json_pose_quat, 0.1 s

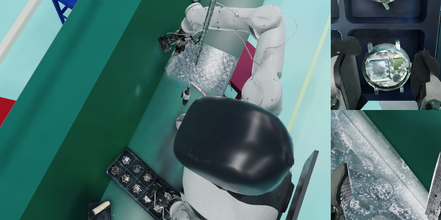R 402 -465 111, 31 36 -88, 76 -65 1, 59. L 127 177 42, 36 -10 -93, -27 -96 0, 36. Camera 176 90 1372, 10 -21 -97, -91 -43 0
{"right": {"position": [0.402, -0.465, 0.111], "rotation": [0.100, -0.880, -0.407, -0.222], "gripper": 0.059}, "left": {"position": [0.127, 0.177, 0.042], "rotation": [0.027, 0.973, -0.135, 0.188], "gripper": 0.036}}

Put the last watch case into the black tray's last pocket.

{"right": {"rotation": [0.100, -0.881, -0.406, -0.222], "gripper": 0.060}, "left": {"position": [0.125, 0.178, 0.035], "rotation": [0.027, 0.973, -0.134, 0.187], "gripper": 0.025}}
